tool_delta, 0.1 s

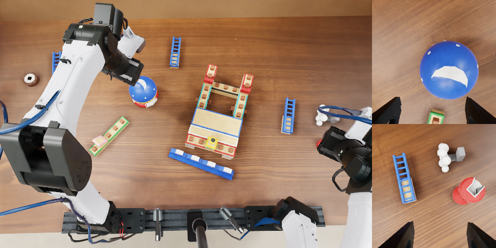R 390 585 147, 27 82 51, 89 -1 -45, 47. L -168 621 356, 9 97 24, 90 3 -43, 54. Camera 780, 0 95 30, 100 0 0

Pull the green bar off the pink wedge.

R500500500500500500499 L466490501495499508501
